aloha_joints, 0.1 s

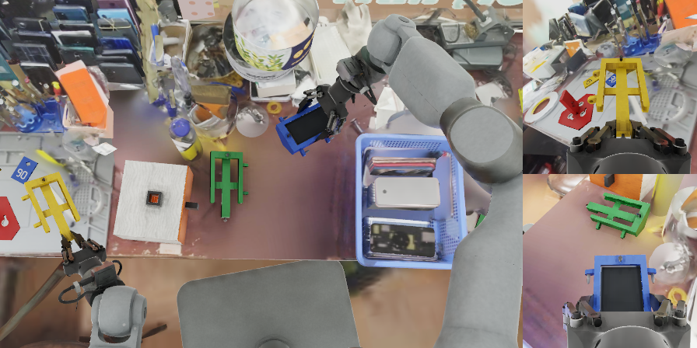R joints 22 61 -101 40 58 27 -71, 557 -169 84, -21 52 -83, 93 36 -1, 79. L joints 86 -65 -27 -112 -18 37 -39, 400 420 76, 70 51 -51, 30 -85 -44, 20. Camera 177 11 1228, 24 -4 -97, -18 -98 0
[1.503, -1.142, -0.475, -1.947, -0.306, 0.642, -0.681, 0.22, 0.387, 1.072, -1.761, 0.701, 1.013, 0.467, -1.235, 0.88]

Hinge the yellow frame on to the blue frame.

[1.490, -1.105, -0.412, -1.997, -0.275, 0.639, -0.731, 0.00, 0.485, 1.019, -1.797, 0.872, 0.913, 0.443, -1.118, 0.43]
